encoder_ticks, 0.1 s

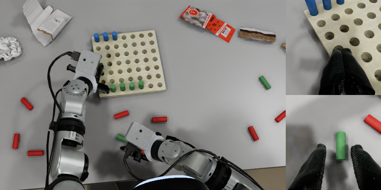R joints -4 -20 44 -25 18 55 6, 220 46 21, 41 67 -62, 85 -53 -2, 30. L joints -42 15 -18 52 -11 26 -20, 437 103 23, 71 -36 -60, -46 -89 -1, 0. Camera 7 31 963, 34 -4 -94, -11 -99 0
1999,1818,2545,1762,2258,2677,2116,30,1567,2216,1846,2639,1920,2338,1822,0

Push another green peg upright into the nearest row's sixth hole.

2005,1815,2561,1794,2241,2640,2113,30,1571,2215,1844,2649,1920,2341,1818,0
